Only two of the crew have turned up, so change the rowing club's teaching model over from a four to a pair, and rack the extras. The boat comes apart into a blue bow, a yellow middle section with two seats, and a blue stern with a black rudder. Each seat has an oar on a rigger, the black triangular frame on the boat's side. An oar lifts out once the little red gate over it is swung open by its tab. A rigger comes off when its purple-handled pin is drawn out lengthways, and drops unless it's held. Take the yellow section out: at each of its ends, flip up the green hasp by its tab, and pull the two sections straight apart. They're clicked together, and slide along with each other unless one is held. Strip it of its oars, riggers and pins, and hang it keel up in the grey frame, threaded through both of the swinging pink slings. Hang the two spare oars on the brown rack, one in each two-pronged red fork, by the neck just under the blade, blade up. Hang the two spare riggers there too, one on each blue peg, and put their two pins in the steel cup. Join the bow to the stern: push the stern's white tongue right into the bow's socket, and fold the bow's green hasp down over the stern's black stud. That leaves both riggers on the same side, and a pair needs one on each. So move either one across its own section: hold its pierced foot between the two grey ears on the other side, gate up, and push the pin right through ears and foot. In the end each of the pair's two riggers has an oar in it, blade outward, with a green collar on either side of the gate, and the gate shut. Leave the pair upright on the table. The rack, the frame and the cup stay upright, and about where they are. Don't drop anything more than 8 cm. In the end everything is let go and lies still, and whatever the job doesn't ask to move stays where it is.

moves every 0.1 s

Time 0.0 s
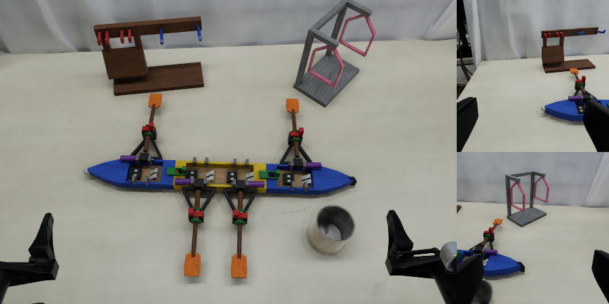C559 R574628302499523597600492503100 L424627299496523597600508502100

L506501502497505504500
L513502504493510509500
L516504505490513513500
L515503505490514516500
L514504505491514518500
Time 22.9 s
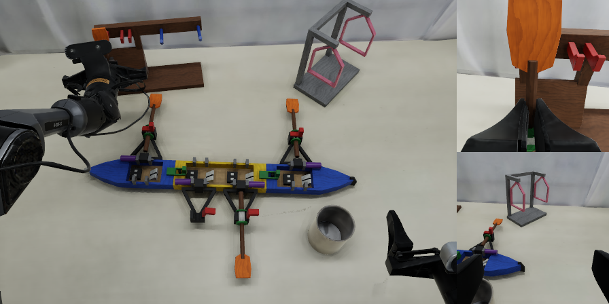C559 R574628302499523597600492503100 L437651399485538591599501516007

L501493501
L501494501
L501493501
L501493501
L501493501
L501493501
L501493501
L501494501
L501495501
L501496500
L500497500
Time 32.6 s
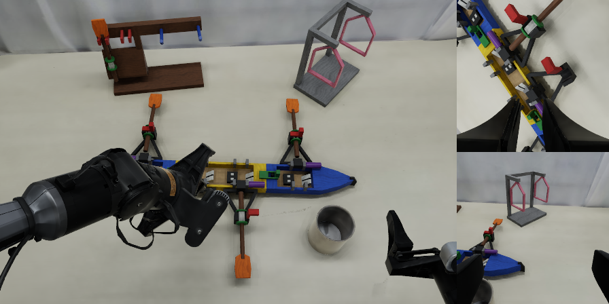C559 R574628302499523597600492503100 L488647317529589537436546439023

L517514479500521516500
L516514481500521516500
L516515481500521516500
L516516483500521516500
L516517483501521517500
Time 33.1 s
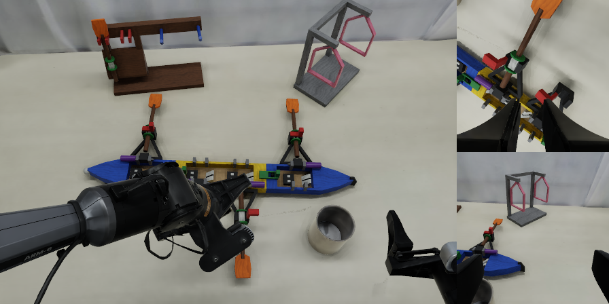C559 R574628302499523597600492503100 L496652311521593531414532461023

L517518485501521517500
L516519487501520518500
L515519490501518517500
L511518492502516515500
L508515494502513513500
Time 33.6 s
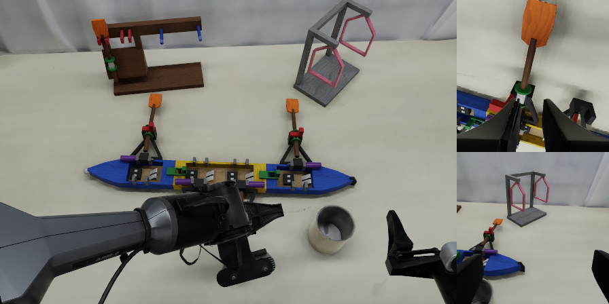C559 R574628302499523597600492503100 L504658308511595529403516484023

L503511496501509510500
L502509497500507509500
L501509498500506508500
L501509498500506508500
L501509498501506508500
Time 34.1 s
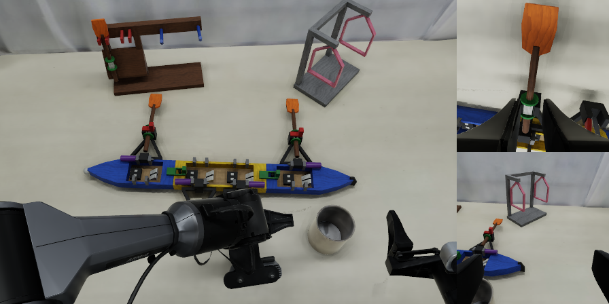C559 R574628302499523597600492503100 L507662308505595530400507494023

L500509499501506508500
L500509499501506508500
L498506498500504506500
L497504497500502505500
L496502497500501504500
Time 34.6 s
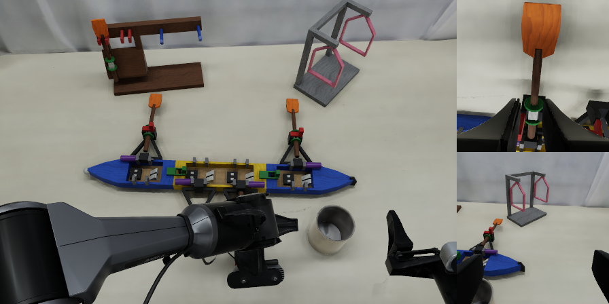C559 R574628302499523597600492503100 L509664309502595531400503498023

L496502497499501503500
L496502497499501503500
L496502497499501503500
L495502497499501503500
L495502497499501503500
L495502497499501503500
L495502497499500503500
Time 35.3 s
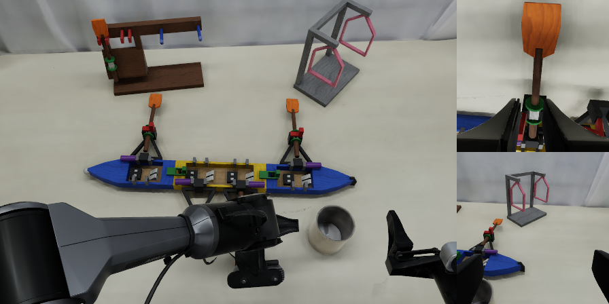C559 R574628302499523597600492503100 L509664309502595531400502499023

L495502497499500503500
L495502497
L495502497499500503500
L495502497
L495502497
L496502497
L498501498
L499501498
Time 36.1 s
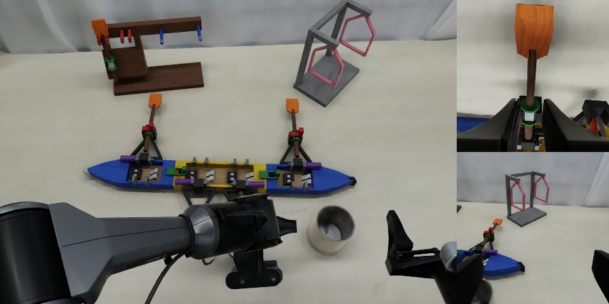C559 R574628302499523597600492503100 L508664308500595530400500499023

hold
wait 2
L500507501
L500512503
L500514505500500501500
L501511505
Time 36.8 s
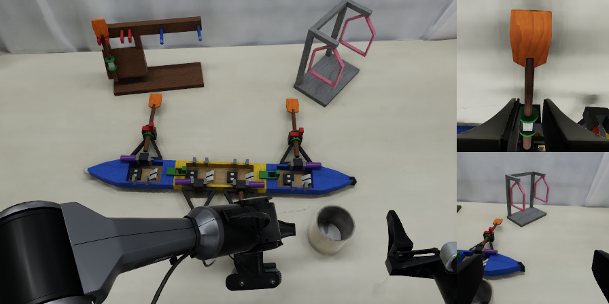C559 R574628302499523597600492503100 L507667308497596529400497499023

L501509505
L502507506
L502507507
L502508507
L501508507501499500500
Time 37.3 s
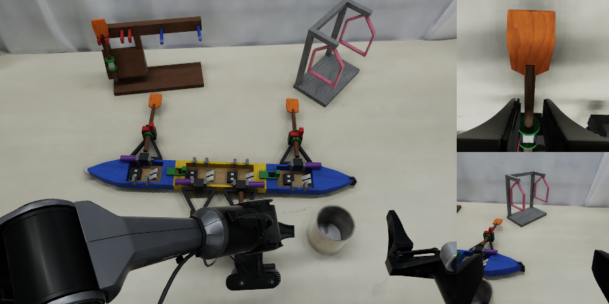C559 R574628302499523597600492503100 L507671309497596529400497500023

L501506506
L501503505
L502500505
L502499505502500498477
L501499505502500498477
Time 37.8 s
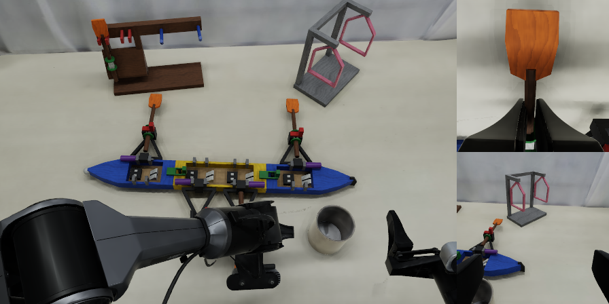C559 R574628302499523597600492503100 L507672309496596529400496500009

L501499505501500498490
L501499504501499499493
L500499503501500499493
L501499503501500499493
L501499503
L501499503
L501499503
L501499503
L501499503
L501499503
L501499503
L501499503
L500500502
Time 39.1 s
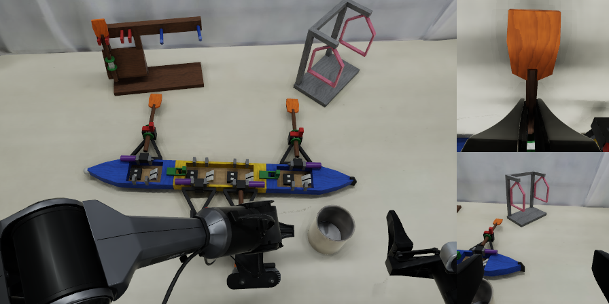C559 R574628302499523597600492503100 L508672310496595530400496500007

hold
hold
hold
L500499502
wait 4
L499490501
L499480501
L499472501
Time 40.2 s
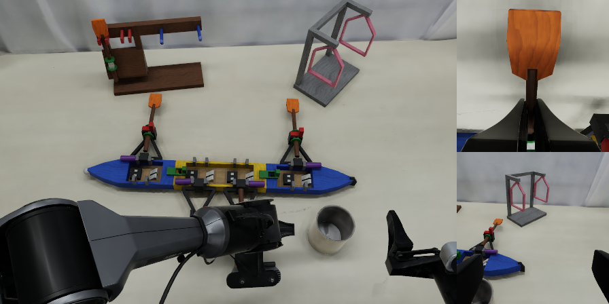C559 R574628302499523597600492503100 L507669310497595531400497500007

L500467500
L499467503499495495493
L496468506498490492493
L493470511498485487493
L491473514498481485493
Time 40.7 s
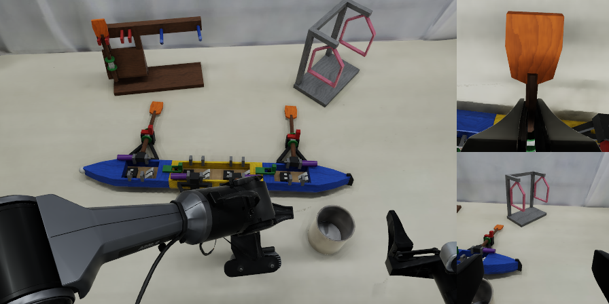C559 R574628302499523597600492503100 L506661313502596529400504493008

L489476517499478483493
L490478518499476482493
L490479519499476481493
L492480519499476481493
L492481519499476481493
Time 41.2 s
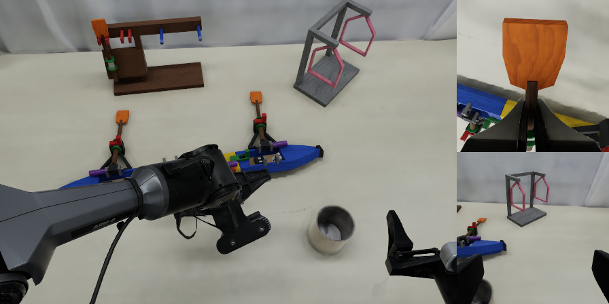C559 R574628302499523597600492503100 L500655320512595530409523465008

L491482519498476482493
L490482520498476482493
L490482520499476481493
L491483520499475481493
L492482521499475480493
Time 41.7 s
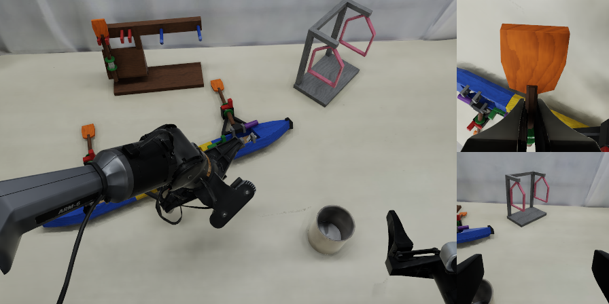C559 R574628302499523597600492503100 L494652328521592534428537441008

L493482522500476480493
L493480523501476479493
L490482524500474479493
L488484525499474479493
L486486526499473480492
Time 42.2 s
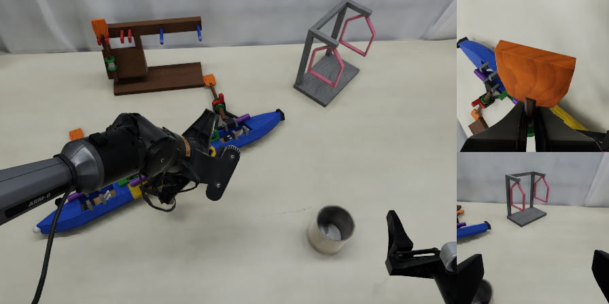C559 R574628302499523597600492503100 L491647335530586542456551426008

L484488527499473481492
L483490529499474481492
L481492529499474481492
L480493530500475482492
L480495530500476482492
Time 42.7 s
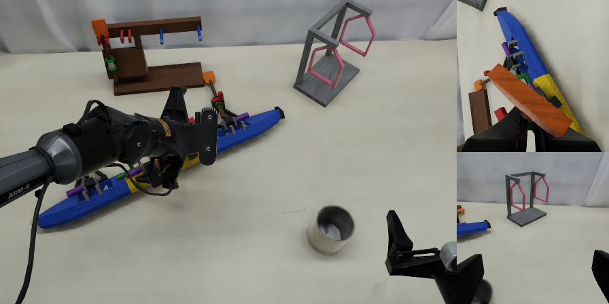C559 R574628302499523597600492503100 L486643344535578551494557418008

L479496530501476483493
L476496533501475483493
L474495535502475482493
L471494537502474482493
L468493539503472481493
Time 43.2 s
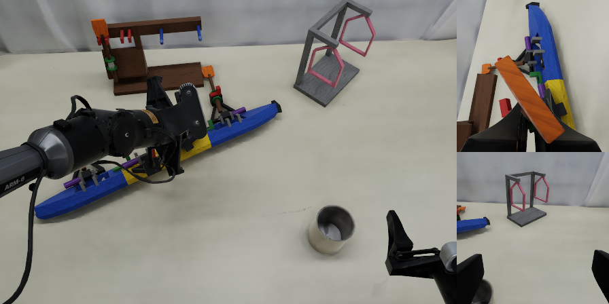C559 R574628302499523597600492503100 L482641352536571560526554420008

L467493540503472481493
L467494541504473481492
L466494542505473481492
L464494544506472480492
L462493545507473480492
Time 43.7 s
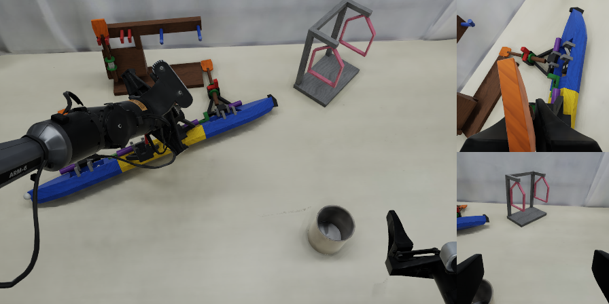C559 R574628302499523597600492503100 L476641362531564570560544433008

L462493545508474481492
L464494543508476482492
L466494541508477483492
L465494541508476482492
L461496544509475482492
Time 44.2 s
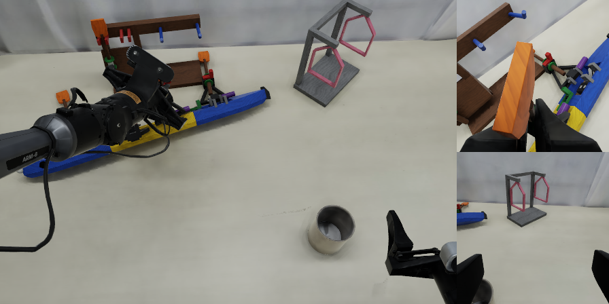C559 R574628302499523597600492503100 L470640373524554581583532454008

L457497545509473482492
L455500544509474483492
L453503544509474484492
L452509542509474484492
L452514539509474486492
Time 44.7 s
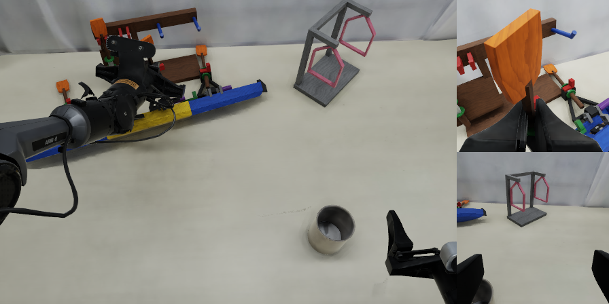C559 R574628302499523597600492503100 L464640387514542590598509481009

L456515529506480492492
L457519524503483496492
L459522521501485498492
L459524520501486499492
L459524517500487500492
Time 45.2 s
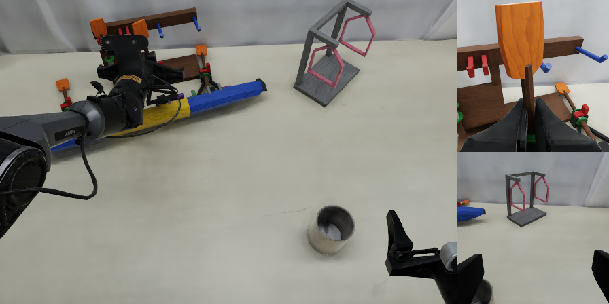C559 R574628302499523597600492503100 L462642395507535593600498494008

L460522513499489502492
L459521512499490502492
L460520512498491504492
L460520513498491504492
L460520514497492505493
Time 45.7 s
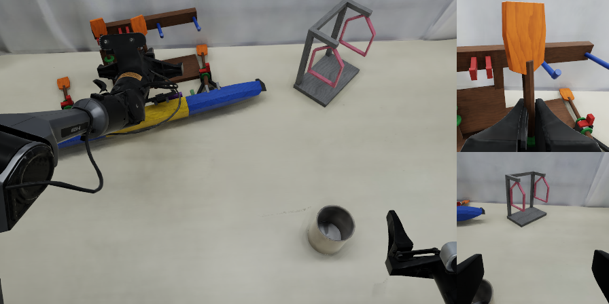C559 R574628302499523597600492503100 L460642398504534594600494497008

L461520514497492505492
L462519512497493505493
L463519509498493506493
L464519507498493506493
L465518506498493506493
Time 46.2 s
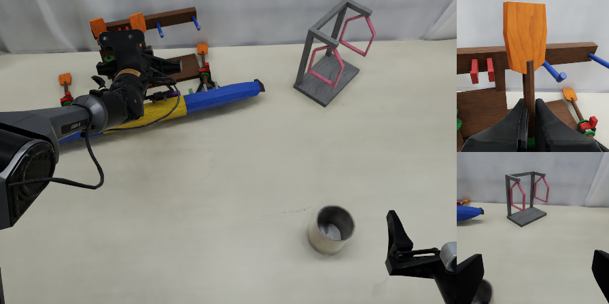C559 R574628302499523597600492503100 L459643400504534594600494498008

L465519506498493506493
L465519506498493506493
L465518506498493506493
L465518506498493506493
L465518506498493506493
L465519506498493506493
L465519506498493506493
L465518506498493506493
L465518506498493506493
L465518506498493506493
L465518506498493506493
L465518506498493506493
L465519506498493506493
L465518506498493506493
L500500500500500500493
hold
L496503501
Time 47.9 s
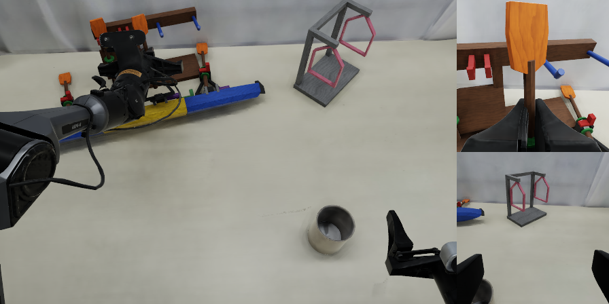C559 R574628302499523597600492503100 L460644399505537593600493498007

L493501502
L491494505503497501493
L493496504502498501493
L498499501501499500493
L500500500500500500493
hold
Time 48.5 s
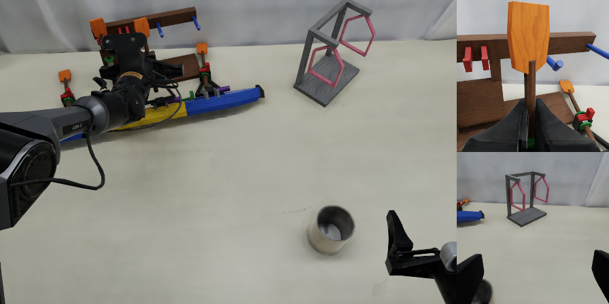C559 R574628302499523597600492503100 L461645398505538592600493497007

hold
hold
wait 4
R493502507493497499500
R485504514487493499500
R479503522484490497500
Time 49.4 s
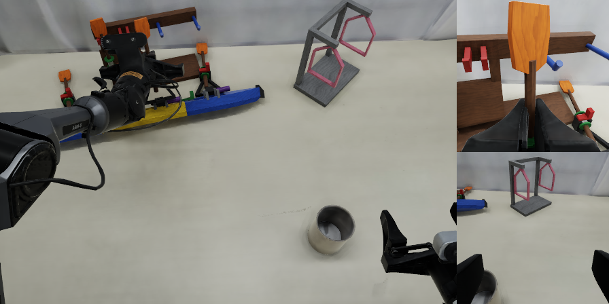C559 R572630305495535594599493508100 L461645398506538592600493497007

R475500527486489495500
R473501531489488494500
R471503533490488494500
R478501526495492496500
R478501526497493497500
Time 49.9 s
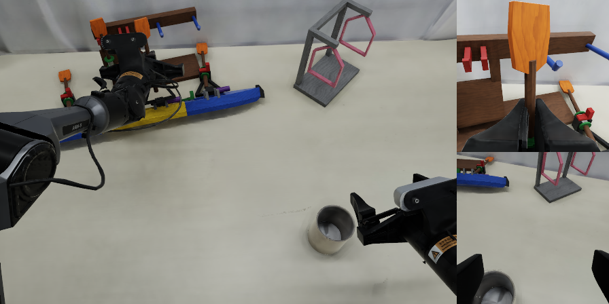C559 R562633315484551584596489525100 L461645398506538592600493497007

R475502529497492497500
R474502530497491498500
R472502532499491499460
R471503533500491500460
R470504535500490500460
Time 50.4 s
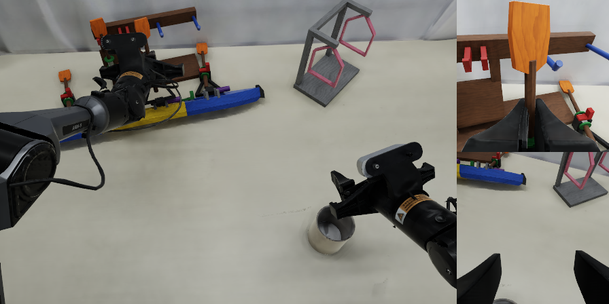C559 R554636326477557579593489535067 L461645398506538592600493497007

R469504536501490502460
R469503537502490504460
R468503536502489504464
R468504536502489505479
R469504536502490506500
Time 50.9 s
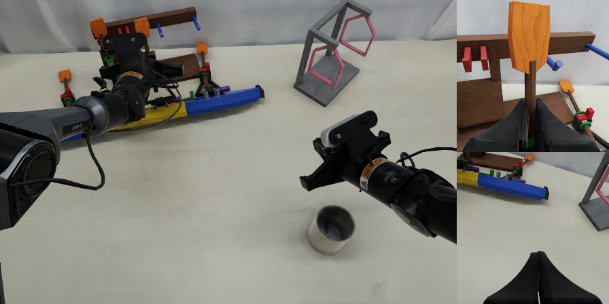C559 R540640341463557574587493549000 L461645398506538592600493497007

R470504536502490507500
R470504535502490508500
R471504535503489508500
R470504535503489509500
R480502523502492506500
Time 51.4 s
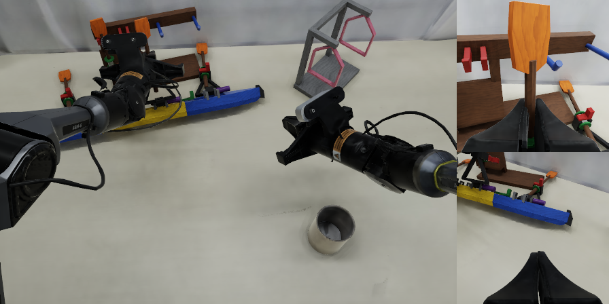C559 R528644355448551568579500561000 L461645398506538592600493497007

R480501523502492507500
R478503527503491508500
R473504533503489509500
R481502522502492507500
R480501522503491507500
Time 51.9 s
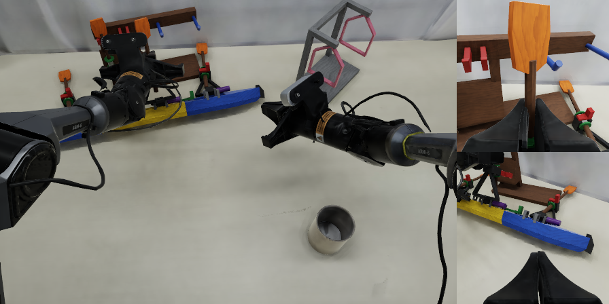C559 R519646365435544563571506570000 L461645398506538592600493497007

R478502526504489508500
R475503530504488509500
R473503531505487509500
R473503531506486510500
R476502527506487509500
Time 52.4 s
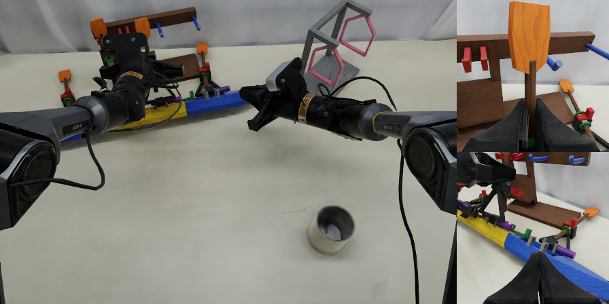C559 R508649378421531553558509581000 L461645398506538592600493497007

R480502523506487507500
R483501520506488506500
R485501518506490505500
R488500515505492505500
R492500509504494503500
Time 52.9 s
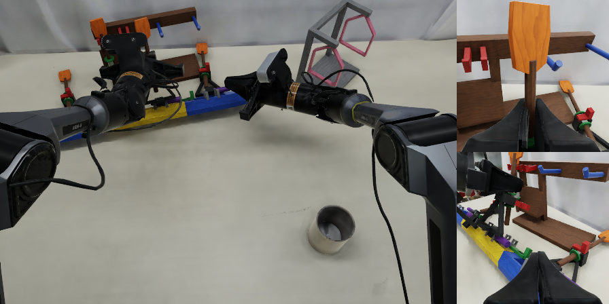C559 R501651386412521543545506589000 L461645398506538592600493497007

R494499507504495503500
R495499507504495502500
R495499508504495502500
R496499507503496502500
R496499507503496502500
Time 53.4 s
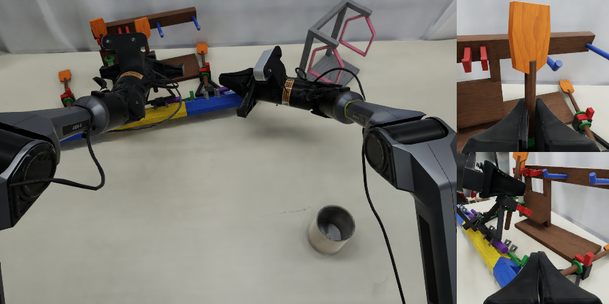C559 R498651389409517539540503592000 L461645398506538592600493497007

R496499507504496502500
R497499505503497502500
R499498503502498501500
R501498501
R501498501
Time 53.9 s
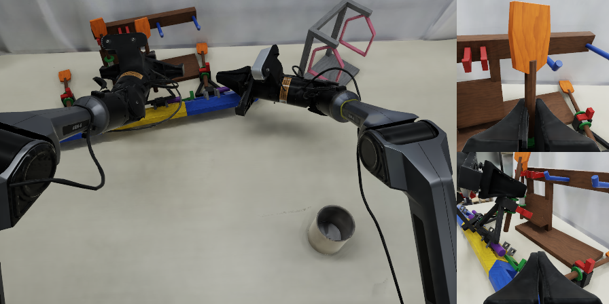C559 R496652390408515537537501593000 L461645398506538592600493497007

R501498501
R502498501
R502498501
R502498501
R502498501
R502498501
R502498501
R502498500
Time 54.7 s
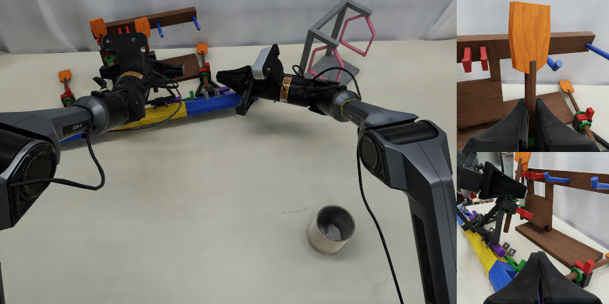C559 R497651390408514536537501593000 L461645398506538592600493497007

R501499500
hold
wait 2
L502499496
L504497492
L506496488
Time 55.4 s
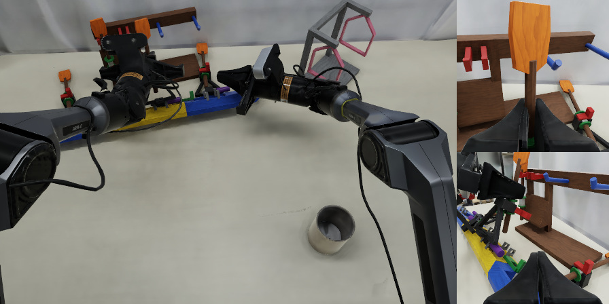C559 R497651390408514536537501593000 L461645398505538592600493497007

L507495485
L507495484
L508494484
L508493485
L510492485502501498494
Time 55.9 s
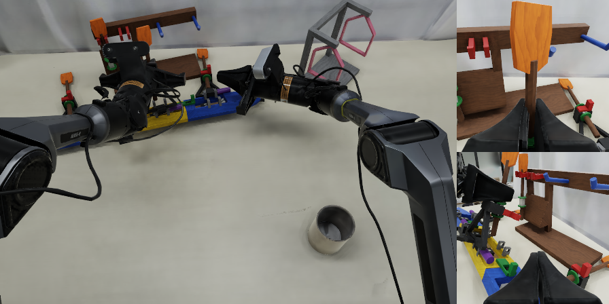C559 R497651390408514536537501593000 L462646392504539592600495497007

L510491485503501498494
L510489485505500497494
L510487486506500498494
L510484487508500498494
L510484487510501499494
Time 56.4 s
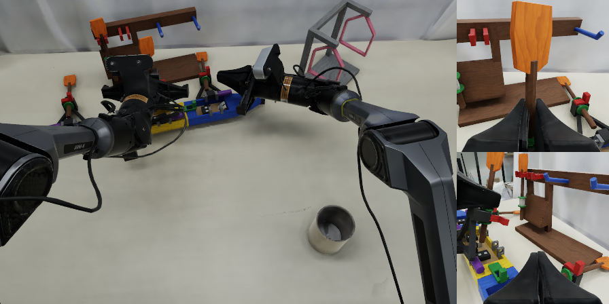C559 R497651390408514536537501593000 L463647386503536593600496498007

L510484487511501499494
L510485487511501499494
L510485489510501499494
L509485491509501499494
L509486492509502499494
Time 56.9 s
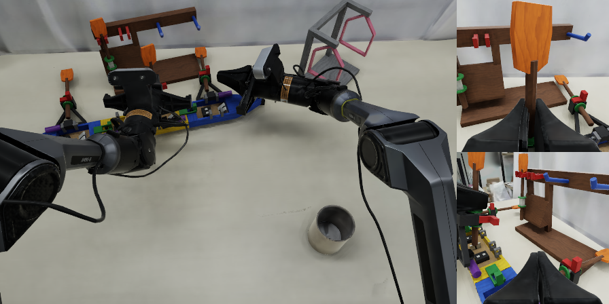C559 R497651390408514536537501593000 L465646382502527596600499498007

L509487491509502498494
L509488491509502498494
L509488493507501498494
L508489496505501498494
L508490497504501498494
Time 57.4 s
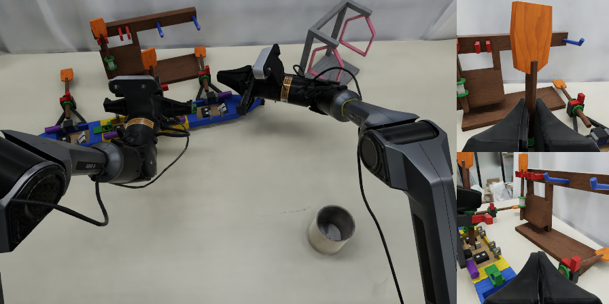C559 R497651390408514536537501593000 L465645380502521598600501497007

L508491498503502497494
L508491498503502497494
L507491498502501497494
L508491498502502497494
L508491498502502497494
L508491498502501497494
L508491498502501497494
L508491498502502497494
L508491498502502497494
L507491498502501497494
L507491498502501497494
L508491498502502497494
L508491498502502497494
L508491498502501497494
L507491498502501497494
L507492498502501497494
L506493498502501498494
L505494498
L505495498
L504497498501501498494
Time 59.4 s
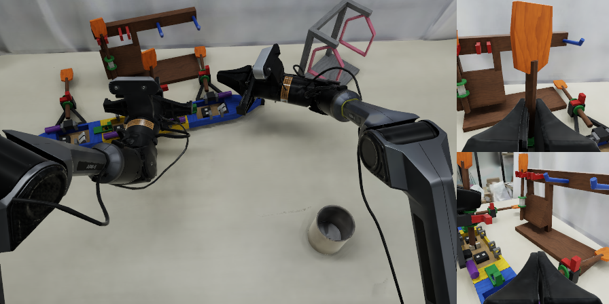C559 R497651390408514536537501593000 L465645380502520598600502498007

L503498498
L503498498500500498494
L503499498
L503500498500500499494
L503500498
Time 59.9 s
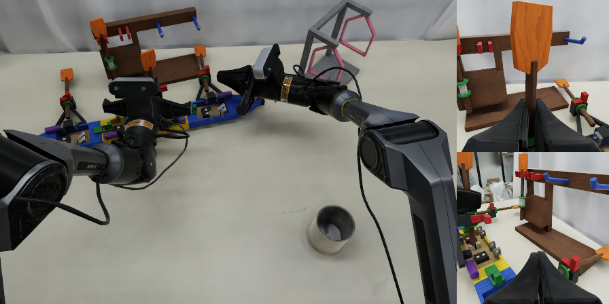C559 R497651390408514536537501593000 L464645380501520598600503498007

L503500497
L504499497
L504499497
L504499497
L504499497
L504499497
L504499498
L504499498
L504499498
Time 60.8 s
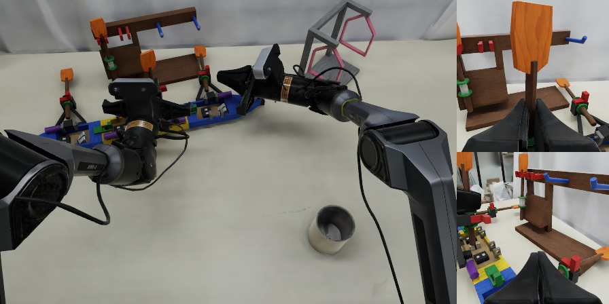C559 R497651390408514536537501593000 L464646380501520598600503498007

L504499498
L503499499
L503499499
L504499499
L504499499
L504499499
L504499499
L504499499
L503499499
L502499499
hold
L502499499
hold
L502499499
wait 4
L500501503
L500501506
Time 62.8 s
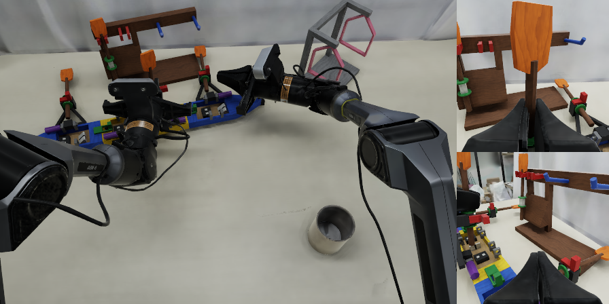C559 R497651390408514536537501593000 L464645380501520598600502498007

L499501508
L499501510
L498502511
L497502511
L497501511
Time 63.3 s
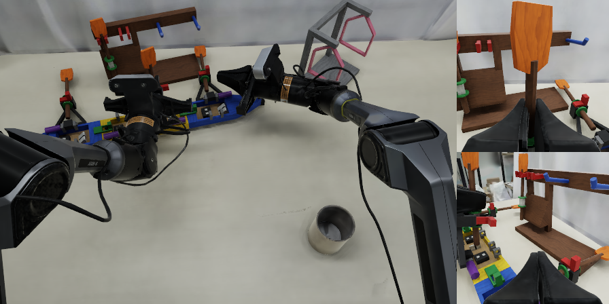C559 R497651390408514536537501593000 L464646382501521598600501499007

L498500511
L498500512
L497499512
L497498510
L498498507
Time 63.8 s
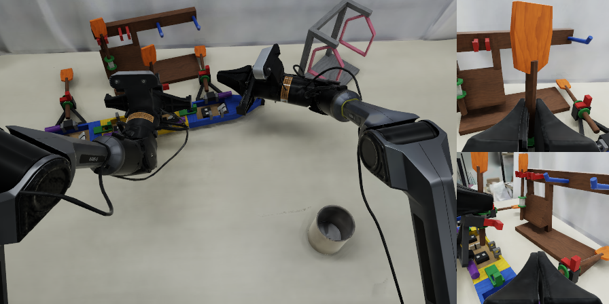C559 R497651390408514536537501593000 L464647384502522598600500498007

L498497506
L497497506
L497497506
L497497506
L497497505
L497497505
L497497505
L497497504
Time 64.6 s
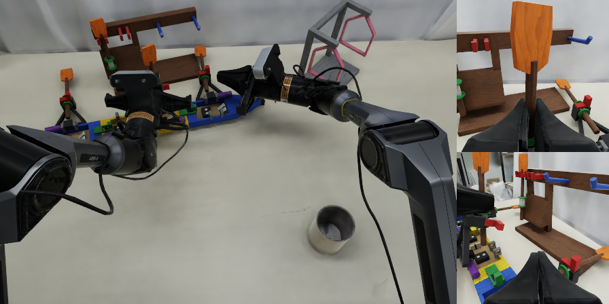C559 R497651390408514536537501593000 L464647385502522598600500498007

L497497504
L497497504
L497497504
L497497504
L497497504
L498498503
L498498502
L498499501
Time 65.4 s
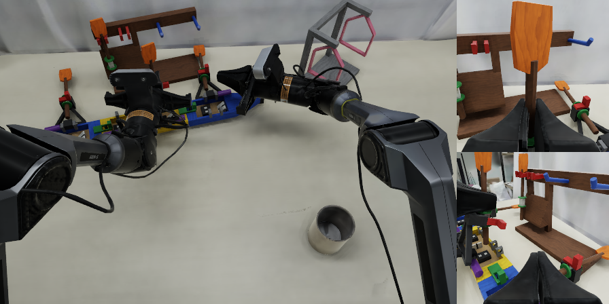C559 R497651390408514536537501593000 L464647386502521598600500498007

L498498500
L498498501
L498498501
L498498500
L498498500
L498498501
L498498501
L498499500
L499498501498500500494
L499498501494500499494
L499498501492500498494
L500498500490499497494
L501497498490499495494
